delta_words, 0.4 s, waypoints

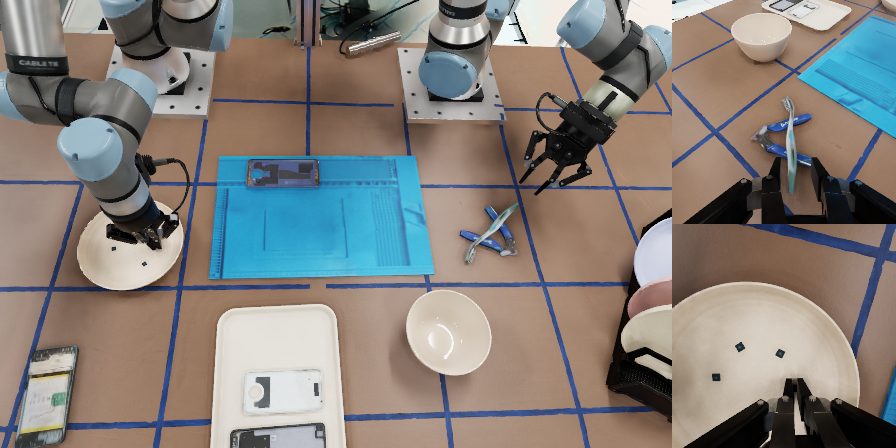R -307 797 378, 0 100 0, 97 0 25, 7. L 442 706 488, -47 76 -44, -69 -2 72, 32. Camera 814, 6 88 48, 100 -7 0

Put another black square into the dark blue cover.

R right 38 up 45 away 41 cw 2 close 7 L right 0 open 1
